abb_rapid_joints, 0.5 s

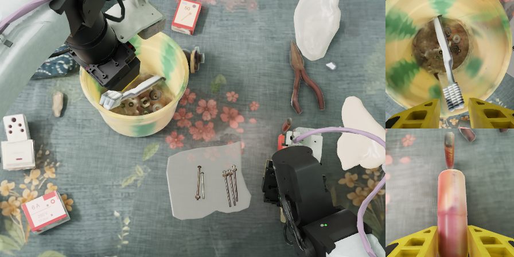R joints 21 58 12 -7 18 21, 237 -223 26, 65 -7 -75, -11 -99 1, 25. L joints -26 109 108 -80 9 20, 340 66 188, 7 -21 -97, -73 -67 9, 25. Camera 0 0 850, 35 -7 -93, -2 -100 7
T_ROB_R: MoveAbsJ [20.9,57.6,12.4,-7.2,17.5,20.9], vmax, fine, tool0;
T_ROB_R: g_MoveTo 25.0;
T_ROB_L: MoveAbsJ [-26.2,109.3,108.0,-79.5,9.0,20.1], vmax, fine, tool0;
T_ROB_L: g_MoveTo 25.3;

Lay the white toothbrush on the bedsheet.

T_ROB_R: MoveAbsJ [20.8,57.4,11.3,-5.4,19.0,21.7], vmax, fine, tool0;
T_ROB_R: g_MoveTo 45.7;
T_ROB_L: MoveAbsJ [-30.3,119.2,120.2,-91.6,-0.2,10.6], vmax, fine, tool0;
T_ROB_L: g_MoveTo 26.2;
